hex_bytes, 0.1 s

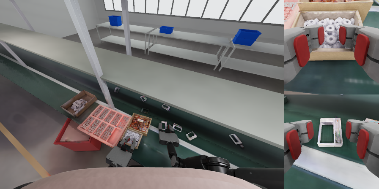R 236 912 429, 10 59 80, 99 4 -15, 78. L -86 891 289, 30 57 77, 92 3 -39, 39. Base. Camera 940, 1 73 69, 100 -1 0

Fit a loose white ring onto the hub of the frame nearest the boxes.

8008008008008008004577E780E7FF7FC7F77F6CA5800800800
